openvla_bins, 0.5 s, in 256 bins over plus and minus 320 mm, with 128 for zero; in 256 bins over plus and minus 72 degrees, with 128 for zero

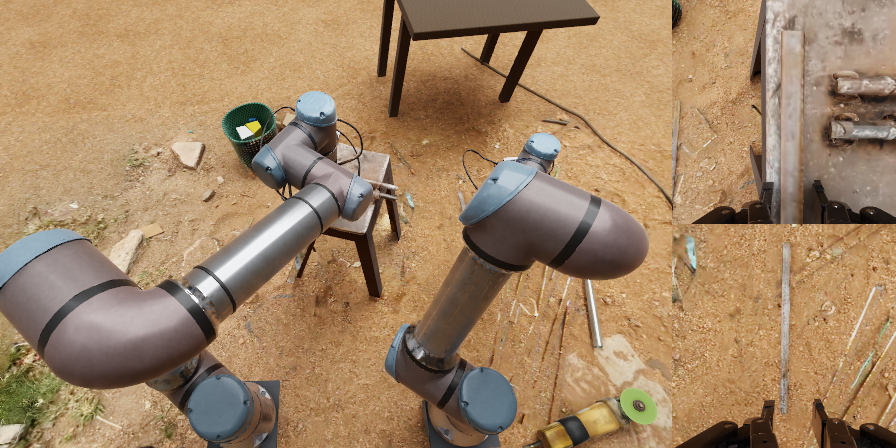R 514 -32 1163, 5 51 86, 100 -8 -1, 33. L -34 -65 962, 1 49 87, 95 27 -16, 34. Camera 806, -1 -52 -85

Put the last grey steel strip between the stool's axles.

127 128 158 128 128 128 98 112 115 114 128 128 128 98
